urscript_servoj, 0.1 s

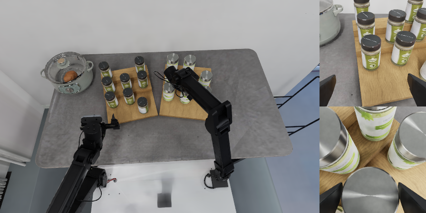R joints 29 122 112 -71 34 81, 439 -174 130, 34 -43 -83, -82 -57 -3, 68. L joints -17 36 29 -18 -15 -8, 271 262 189, 89 -1 -45, -1 -100 1, 88. Camera -97 15 976, 46 -3 -89, -6 -100 0
servoj([0.5014, 2.1263, 1.9574, -1.2339, 0.5861, 1.4170]) # right
rq_move(58) # right
servoj([-0.2934, 0.6231, 0.5101, -0.3171, -0.2595, -0.1312]) # left
rq_move(1) # left

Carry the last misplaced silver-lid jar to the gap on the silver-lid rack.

servoj([0.5083, 2.1505, 1.9690, -1.2645, 0.6031, 1.4238]) # right
rq_move(0) # right
rq_move(0) # left
